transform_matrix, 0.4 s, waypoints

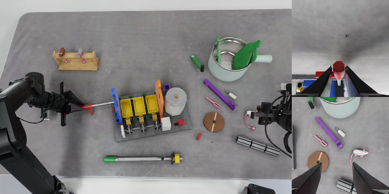R 257 -327 216, 59 11 -80, 1 -99 -13, 39. L 335 285 31, 12 -63 -77, 98 19 0, 15. Camera -1 2 866, 41 4 -91, 2 -100 -3
right matrix: 0.806 0.013 0.592 0.257 -0.065 -0.992 0.110 -0.327 0.589 -0.127 -0.798 0.216; gripper: 0.039
left matrix: -0.150 0.981 0.124 0.335 0.754 0.194 -0.627 0.285 -0.639 -0.001 -0.769 0.031; gripper: 0.015

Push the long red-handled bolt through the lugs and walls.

right matrix: 0.803 0.007 0.596 0.257 -0.068 -0.992 0.104 -0.326 0.593 -0.124 -0.796 0.216; gripper: 0.040
left matrix: -0.154 0.980 0.125 0.337 0.755 0.198 -0.625 0.271 -0.637 -0.002 -0.771 0.031; gripper: 0.000
